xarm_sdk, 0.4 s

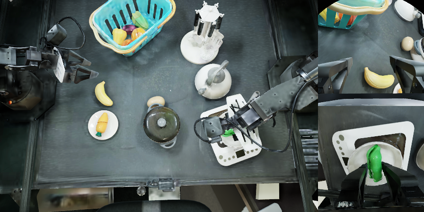R -160 -213 67, -2 3 -100, 98 20 -1, 27. L 46 223 95, 14 -80 -58, -77 -46 44, 62. Camera -292 10 792, 28 0 -96, -3 -100 -1
right.set_servo_cartesian([-159.9, -213.2, 67.4, -179.3, -2.0, 101.6])
right.set_gripper_position(365)
left.set_servo_cartesian([45.6, 222.6, 94.6, 143.1, -43.1, -32.2])
left.set_gripper_position(850)

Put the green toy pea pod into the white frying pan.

right.set_servo_cartesian([-156.8, -217.4, 59.5, -179.7, -0.3, 101.7])
right.set_gripper_position(217)
left.set_servo_cartesian([45.6, 222.5, 94.7, 143.1, -43.1, -32.2])
